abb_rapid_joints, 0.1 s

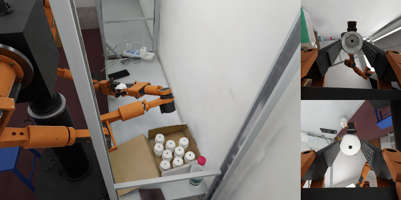R joints 142 -107 -89 -39 46 112 79, 351 105 219, -51 69 -51, -80 -60 0, 47. L joints -71 -104 80 -77 -119 87 43, 337 117 208, 51 -69 52, -31 42 86, 47. Camera 331 -744 1008, 13 68 -72, 98 -18 1
T_ROB_R: MoveAbsJ [142.0,-107.2,-88.7,-39.1,46.3,111.6,79.2], vmax, fine, tool0;
T_ROB_R: g_MoveTo 46.8;
T_ROB_L: MoveAbsJ [-71.2,-104.5,79.6,-77.2,-119.0,87.0,42.9], vmax, fine, tool0;
T_ROB_L: g_MoveTo 47.0;

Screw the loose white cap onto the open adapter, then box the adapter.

T_ROB_R: MoveAbsJ [142.1,-107.1,-89.1,-39.1,46.7,111.5,79.4], vmax, fine, tool0;
T_ROB_R: g_MoveTo 32.6;
T_ROB_L: g_MoveTo 71.6;
